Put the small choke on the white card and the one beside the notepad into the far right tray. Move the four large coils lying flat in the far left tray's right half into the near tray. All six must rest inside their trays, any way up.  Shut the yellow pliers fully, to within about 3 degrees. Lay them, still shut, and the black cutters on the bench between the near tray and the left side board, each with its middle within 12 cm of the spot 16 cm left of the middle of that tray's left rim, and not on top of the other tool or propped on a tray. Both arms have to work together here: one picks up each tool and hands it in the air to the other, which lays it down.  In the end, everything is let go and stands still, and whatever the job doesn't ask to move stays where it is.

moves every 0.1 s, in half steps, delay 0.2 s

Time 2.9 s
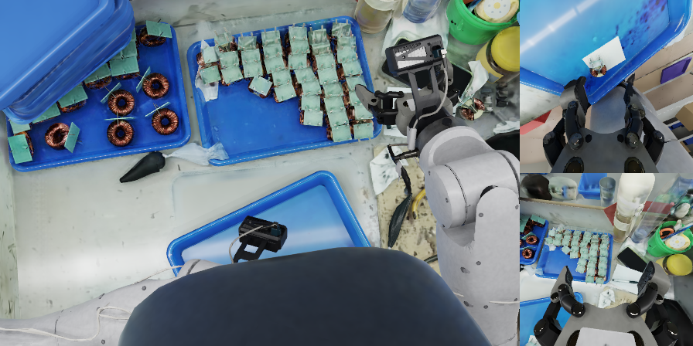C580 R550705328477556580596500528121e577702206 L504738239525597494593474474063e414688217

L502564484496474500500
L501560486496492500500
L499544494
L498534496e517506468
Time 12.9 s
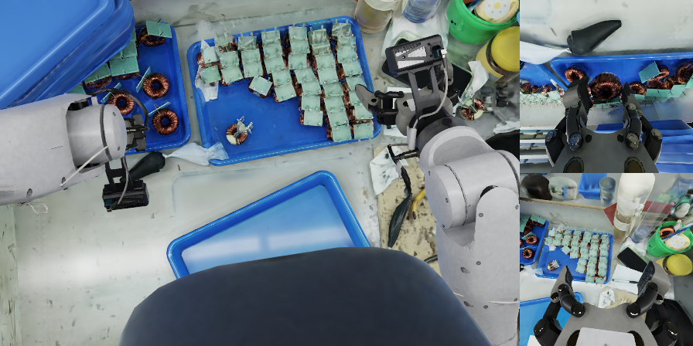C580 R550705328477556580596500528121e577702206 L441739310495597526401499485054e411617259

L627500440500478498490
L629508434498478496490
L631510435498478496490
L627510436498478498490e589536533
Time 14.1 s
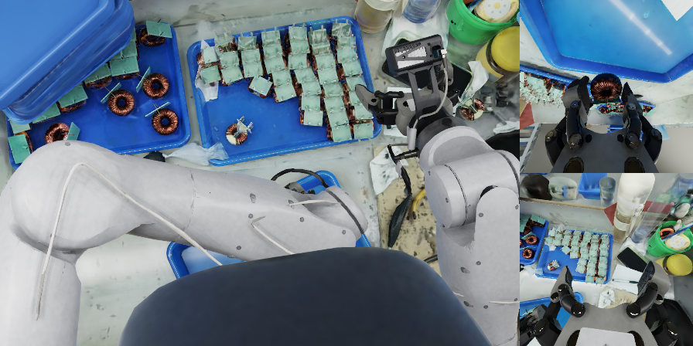C580 R550705328477556580596500528121e577702206 L510740276483596520423500437054e453637267

L509562491e504568480
L501546494
L500534496
L502518498500500500514
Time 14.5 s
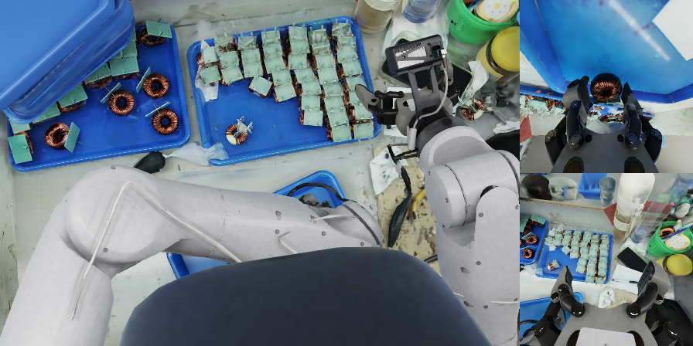C580 R550705328477556580596500528121e577702206 L515753274483596520425500434054e460649263

L502508498500500500511
L502502498500500500509e494516495
Le492516495
L502502496
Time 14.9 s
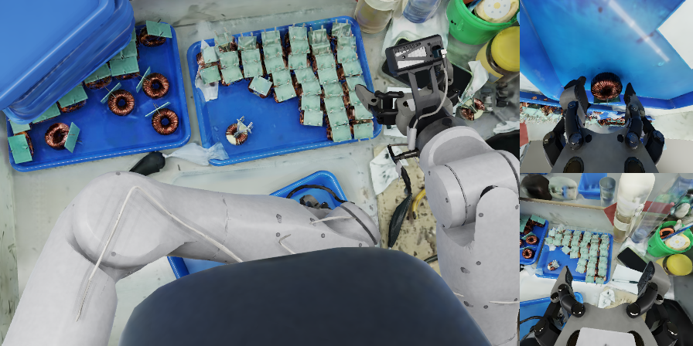C580 R550705328477556580596500528121e577702206 L515756274482596520425500434063e460652262

hold
hold
hold
hold
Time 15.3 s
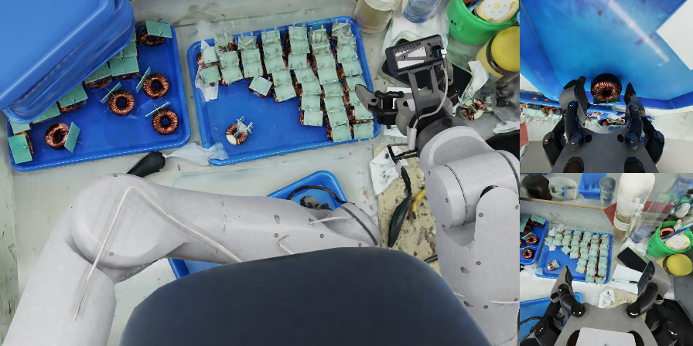C580 R550705328477556580596500528121e577702206 L515756273482596520425500434063e459653262

L500472500
L500444500
L484414519500502498500
L464400537500504496500
L431432568503504494500
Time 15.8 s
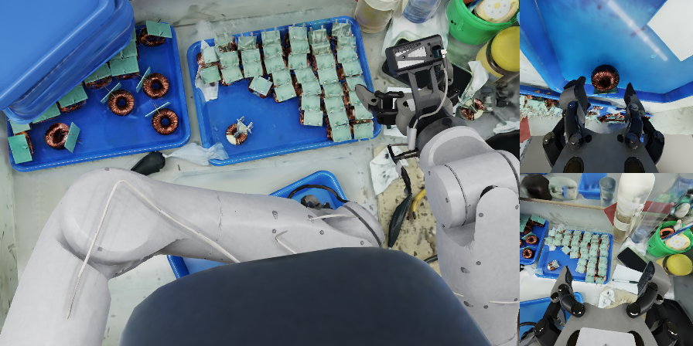C580 R550705328477556580596500528121e577702206 L515749273482597519425499434063e456649264

L409472581501506492500
L393492588501506492500
L395494586501504492500e406460493
L395494584499504492500e419458488
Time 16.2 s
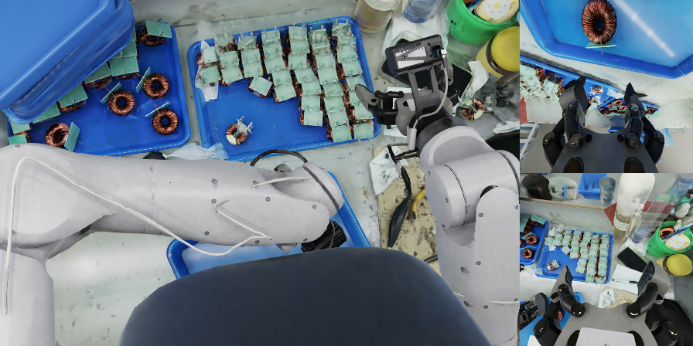C580 R550705328477556580596500528121e577702206 L501738286488597520422503438063e440639267

L393494590501506494500
L391496590501504494500
L393496586501504494500
L393494586501504494500e471456489
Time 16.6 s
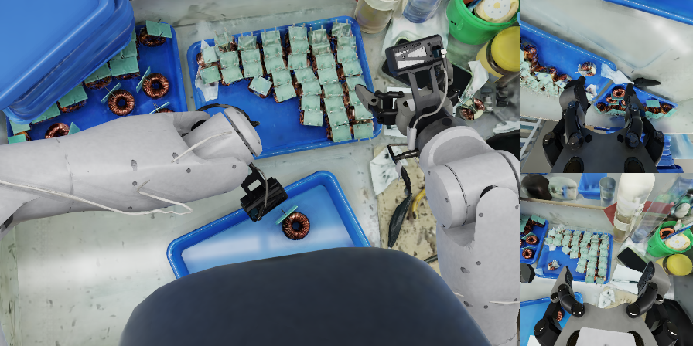C580 R550705328477556580596500528121e577702206 L481737303496598519419508442063e423633264

L393494586501504494500e486456495
L406492573502502498500
L426496557502500498500
L465498529
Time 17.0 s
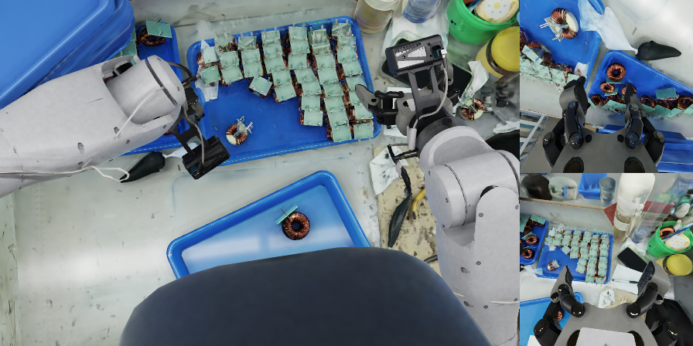C580 R550705328477556580596500528121e577702206 L461737320503598519417513445063e416627262

L485498511
hold
hold
L496524504
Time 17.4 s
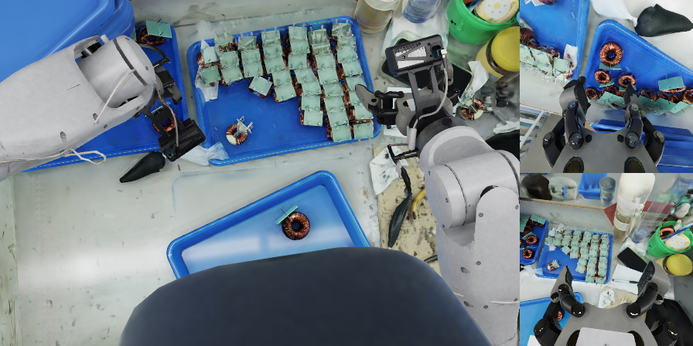C580 R550705328477556580596500528121e577702206 L454736325503598520417514445063e416627262

L489550507
L488572501
L492578497
L498562496
L498544496
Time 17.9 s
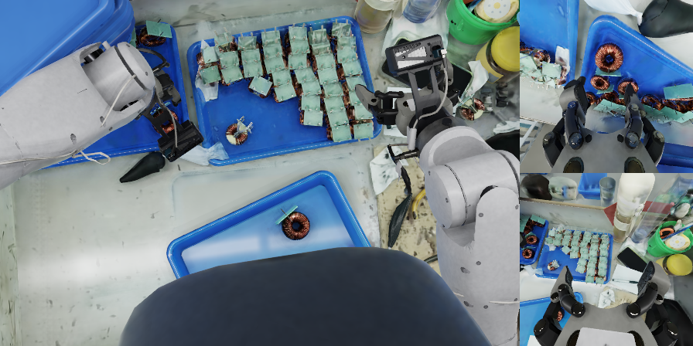C580 R550705328477556580596500528121e577702206 L453746327504598520417514446063e418632263

L500526498
L498518498
L500506498500500500460
L500500498500500500460
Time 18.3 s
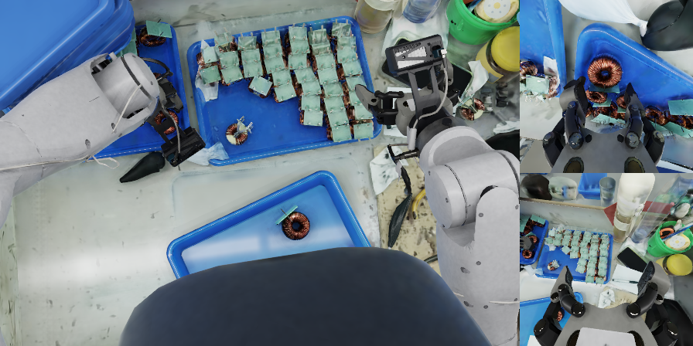C580 R550705328477556580596500528121e577702206 L452754326503598520417514446063e421638263

L500498498500500500460
L500498498500500500460
L500498500500500500460
hold
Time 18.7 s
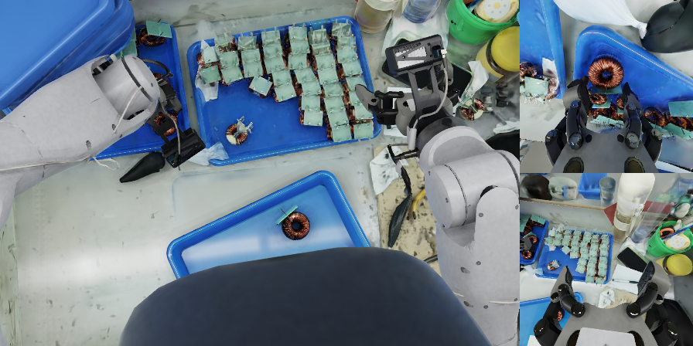C580 R550705328477556580596500528121e577702206 L452754326503598520417514446054e421638263

hold
L500472502
L500446500
L509410495
L518390484
